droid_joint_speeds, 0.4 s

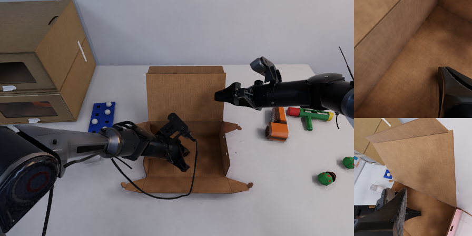R joints 2 100 -69 78 48 -60, 432 -113 167, 46 72 -52, 41 -69 -59, 99. L joints -34 112 -59 -77 16 98, 355 12 14, 34 -54 -77, -84 -54 2, 0. Camera 10 31 575, 65 1 -76, -1 -100 -1

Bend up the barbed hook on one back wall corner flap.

[0.17, -0.12, 0.02, -0.98, -0.43, 1.17, 0.42, 0.00, 0.00, 0.00, 0.00, 0.00, 0.00, 1.00]
